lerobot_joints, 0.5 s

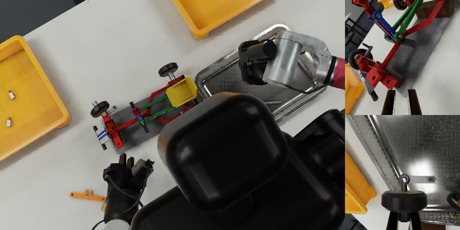R joints -9 -61 16 -122 -39 65 63, 292 -302 107, 31 6 -95, -89 37 -27, 14. L joints -8 56 -58 -117 -60 32 39, 234 124 84, 72 -45 -53, -70 -47 -54, 16. Camera 89 63 1285, 15 -9 -98, -53 -85 0
{"right_j1.pos": -9.4, "right_j2.pos": -60.9, "right_j3.pos": 15.9, "right_j4.pos": -121.9, "right_j5.pos": -38.8, "right_j6.pos": 65.3, "right_j7.pos": 62.9, "right_grip.pos": 29, "left_j1.pos": -8.4, "left_j2.pos": 55.7, "left_j3.pos": -58.1, "left_j4.pos": -117.5, "left_j5.pos": -60.4, "left_j6.pos": 32.2, "left_j7.pos": 39.0, "left_grip.pos": 32}

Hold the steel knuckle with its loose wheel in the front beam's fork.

{"right_j1.pos": -6.7, "right_j2.pos": -59.2, "right_j3.pos": 15.3, "right_j4.pos": -120.2, "right_j5.pos": -34.0, "right_j6.pos": 64.8, "right_j7.pos": 68.0, "right_grip.pos": 0, "left_j1.pos": -8.4, "left_j2.pos": 55.7, "left_j3.pos": -58.1, "left_j4.pos": -117.5, "left_j5.pos": -60.4, "left_j6.pos": 32.2, "left_j7.pos": 39.0, "left_grip.pos": 32}
